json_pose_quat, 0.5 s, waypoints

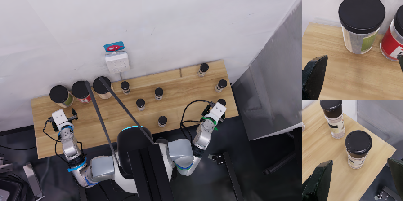R 159 -374 133, 53 -59 -61, -74 -67 0, 61. L 281 308 154, 81 16 -57, 19 -98 0, 79. Camera -51 -25 1507, 22 -5 -97, -21 -98 0
{"right": {"position": [0.159, -0.374, 0.133], "rotation": [0.178, 0.820, -0.366, 0.402], "gripper": 0.061}, "left": {"position": [0.281, 0.308, 0.154], "rotation": [0.044, -0.881, -0.085, -0.462], "gripper": 0.079}}

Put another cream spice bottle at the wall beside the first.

{"right": {"position": [0.180, -0.402, 0.104], "rotation": [0.180, 0.820, -0.368, 0.399]}, "left": {"rotation": [0.044, -0.882, -0.085, -0.462], "gripper": 0.080}}
